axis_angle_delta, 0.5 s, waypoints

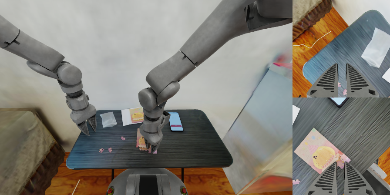R 212 -10 21, 4 0 -100, -74 -67 -3, 22. L 286 304 59, 0 0 -100, 77 -64 0, 25. Base. Camera -112 23 575, 81 -2 -59, -1 -100 1

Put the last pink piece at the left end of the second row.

right position: 0.0 0.0 -0.4; rotation: -0.07 0.45 -0.89 0.2; gripper: 2.2
left position: 0.0 0.0 0.0; gripper: 2.4
base: 0.0 0.0 0.0
